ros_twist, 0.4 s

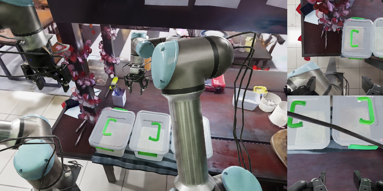R 504 73 188, -31 2 -95, 6 100 0, 56. L 186 303 465, -1 -1 -100, 0 -100 1, 87. Camera -252 -71 899, 72 10 -69, 13 -99 0

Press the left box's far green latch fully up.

right_twist: {linear: {x: -0.001, y: 0.001, z: -0.001}, angular: {x: 0.00, y: 0.01, z: 0.00}}
right_gripper: {position: 0.088}
left_twist: {linear: {x: 0.000, y: 0.000, z: 0.000}, angular: {x: 0.00, y: 0.00, z: 0.00}}
left_gripper: {position: 0.087}
